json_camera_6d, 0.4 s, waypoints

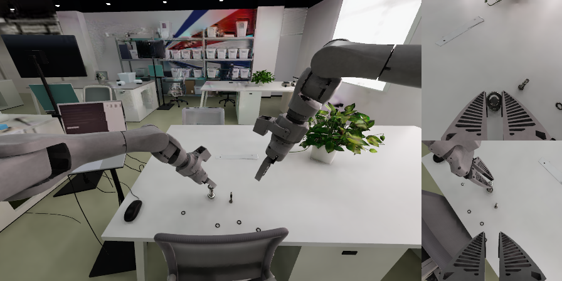R 181 123 616, -22 77 60, 63 -36 69, 28. L 3 203 801, 45 54 72, 66 34 -67, 31. Base. Camera 630, 0 -89 -45
{"right": {"position": [0.181, 0.123, 0.616], "rotation": [-0.748, -0.528, 0.402, 0.625, -0.357, 0.694], "gripper": 0.028}, "left": {"position": [0.003, 0.203, 0.801], "rotation": [0.602, -0.772, 0.205, 0.663, 0.339, -0.667], "gripper": 0.031}, "base": [0.000, 0.000, 0.000]}

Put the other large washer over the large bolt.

{"right": {"position": [0.181, 0.123, 0.616], "rotation": [-0.748, -0.528, 0.402, 0.625, -0.357, 0.694], "gripper": 0.029}, "left": {"position": [0.004, 0.210, 0.807], "rotation": [0.620, -0.748, 0.238, 0.664, 0.338, -0.667], "gripper": 0.029}, "base": [0.000, 0.000, 0.000]}
